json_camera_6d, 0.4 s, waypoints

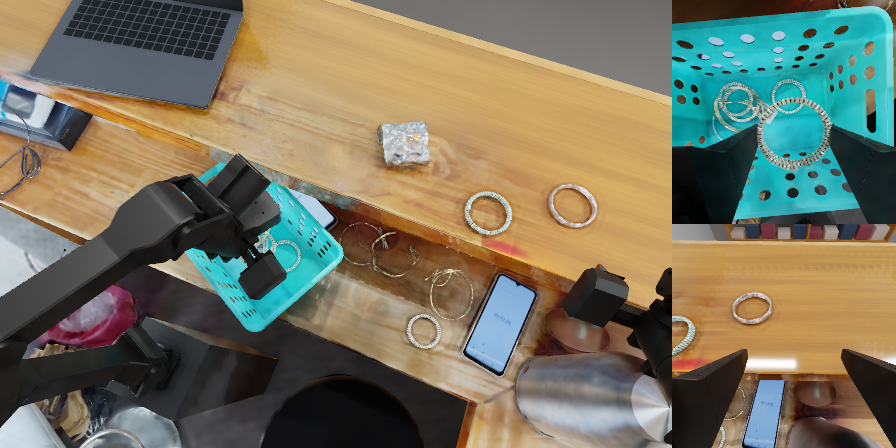R 376 76 498, 28 -45 85, 93 34 -13, 86. L -136 38 669, 21 20 96, 60 75 -28, 57. Camera 779, 0 -35 -94
{"right": {"position": [0.376, 0.076, 0.498], "rotation": [0.230, -0.827, -0.514, 0.933, 0.338, -0.126], "gripper": 0.086}, "left": {"position": [-0.136, 0.038, 0.669], "rotation": [0.776, -0.629, -0.040, 0.595, 0.752, -0.284], "gripper": 0.057}}

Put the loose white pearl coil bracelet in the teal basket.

{"right": {"position": [0.376, 0.076, 0.498], "rotation": [0.230, -0.826, -0.515, 0.933, 0.338, -0.126], "gripper": 0.086}, "left": {"position": [-0.159, 0.083, 0.777], "rotation": [0.773, -0.613, 0.163, 0.631, 0.714, -0.303], "gripper": 0.017}}
